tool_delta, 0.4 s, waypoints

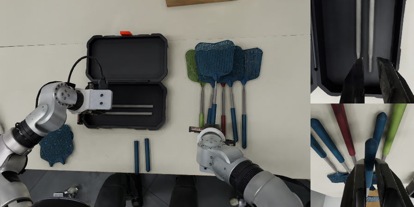R 12 811 120, 6 90 44, -99 1 12, 12. L -289 788 180, 32 95 1, -3 2 -100, 16. Camera 864, -17 96 23, 98 17 0

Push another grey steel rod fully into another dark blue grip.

R507500510500503502488 L501504511497502499499
